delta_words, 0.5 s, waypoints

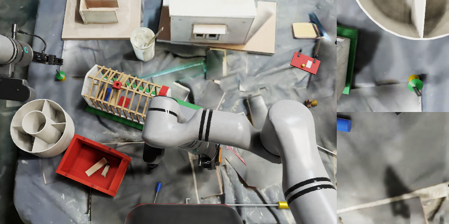R 119 821 157, 42 90 -4, 9 0 100, 40. L -331 739 400, 5 92 38, -99 0 13, 51. Camera 853, -1 95 32, 100 1 0

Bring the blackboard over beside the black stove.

R down 9 near 1 tipaway 0 close 40 L right 0 ccw 1 open 1
